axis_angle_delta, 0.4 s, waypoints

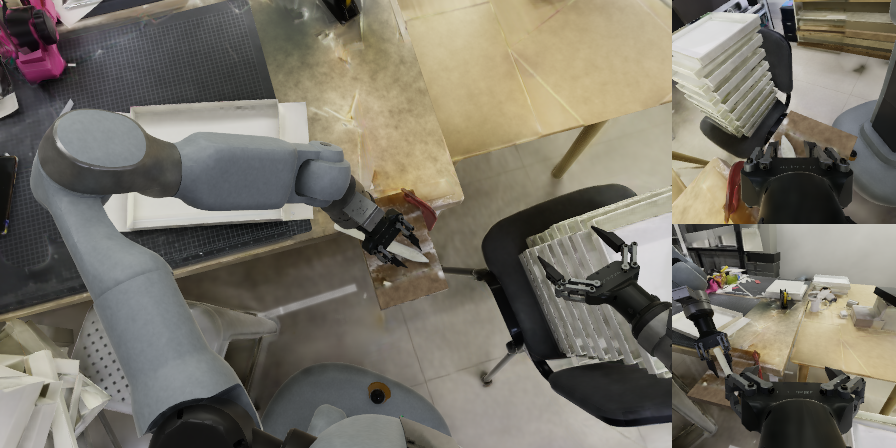R 452 -144 225, 56 66 -50, 77 -64 0, 102. L 377 70 58, -5 -66 -75, -93 30 -20, 41. Camera 113 122 1114, 25 10 -96, 37 -93 0

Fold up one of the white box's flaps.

right position: 0.0 0.0 0.0; rotation: -0.73 -0.42 -0.54 0.1
left position: 2.9 7.1 4.3; rotation: 0.70 0.22 -0.68 17.5; gripper: 10.2
